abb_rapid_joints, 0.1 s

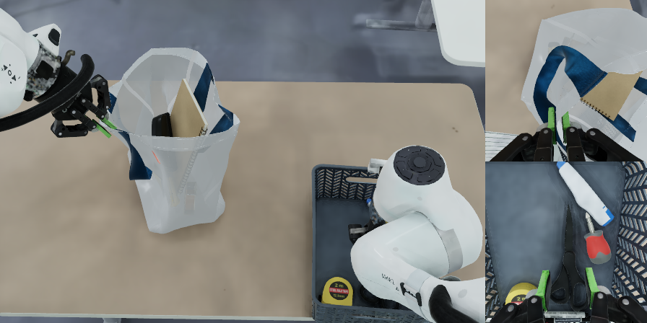R joints 11 -27 11 -158 -2 137 23, 367 -288 76, 14 -6 -99, -1 -100 6, 40. L joints -4 -8 -4 -120 -29 120 -39, 535 230 228, 9 -43 -90, 66 -65 38, 7. Camera -97 -26 1045, 56 0 -83, 0 -100 0
T_ROB_R: MoveAbsJ [11.1,-26.6,10.7,-158.3,-1.9,136.9,23.4], vmax, fine, tool0;
T_ROB_R: g_MoveTo 39.7;
T_ROB_L: MoveAbsJ [-3.6,-7.6,-4.3,-119.9,-29.2,119.6,-39.0], vmax, fine, tool0;
T_ROB_L: g_MoveTo 7.2;

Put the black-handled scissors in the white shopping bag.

T_ROB_R: MoveAbsJ [10.9,-26.3,10.9,-158.5,-2.1,137.3,23.5], vmax, fine, tool0;
T_ROB_R: g_MoveTo 40.3;
T_ROB_L: g_MoveTo 0.0;
